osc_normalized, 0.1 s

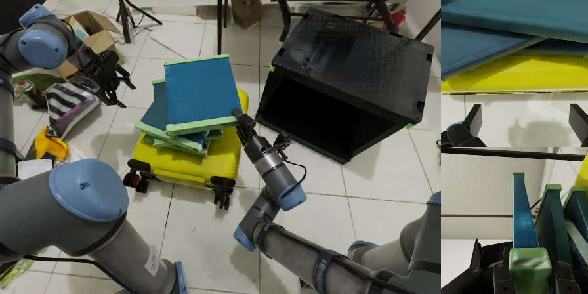R 562 -7 348, 89 46 -2, -1 -3 -100, 34. L 683 391 287, -8 -41 -91, -98 20 0, 88. Camera 207 44 855, 43 0 -90, 0 -100 1

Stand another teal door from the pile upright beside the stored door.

[-0.090, -0.103, 0.093, -0.045, -0.002, -0.056, 0.99, 0.000, 0.001, -0.011, 0.000, 0.000, 0.000, -1.00]
